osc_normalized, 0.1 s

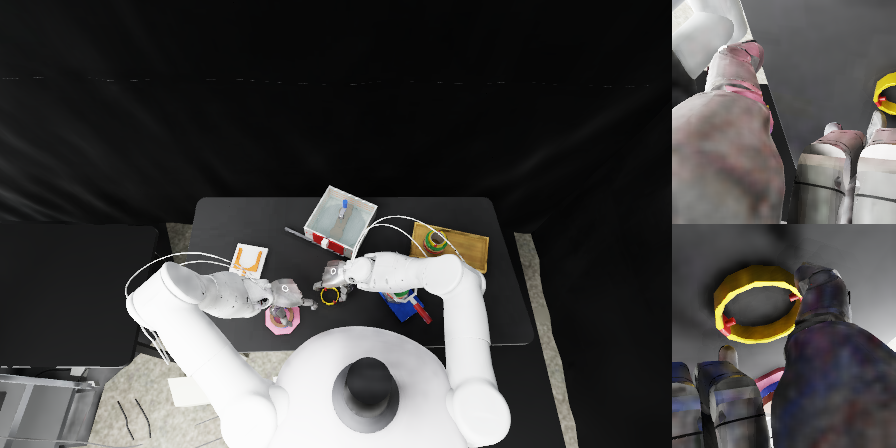R 376 74 19, -9 5 -99, -43 -90 0, 75, tips -51 -59 197, -47 -145 197, -18 -80 94, 2 -80 88, 23 -81 82. L 281 176 96, -21 -16 -97, 60 -80 0, 76, tips -51 59 197, -50 147 197, -17 77 97, 3 78 92, 24 78 85. Camera 8 50 1295, 45 1 -90, 0 -100 -1

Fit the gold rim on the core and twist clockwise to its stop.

[-0.001, 0.010, -0.008, 0.001, -0.003, 0.005, -0.64, 0.000, 0.000, 0.000, 0.000, 0.000, 0.000, 0.000, 0.000, 0.000, 0.000, 0.000, 0.000, 0.000, 0.000, 0.000, 0.000, 0.000, 0.000, 0.000, 0.000, 0.000, -0.64, 0.000, 0.000, 0.000, 0.000, 0.000, 0.000, 0.000, 0.000, 0.000, 0.000, 0.000, 0.000, 0.000, 0.000, 0.000]
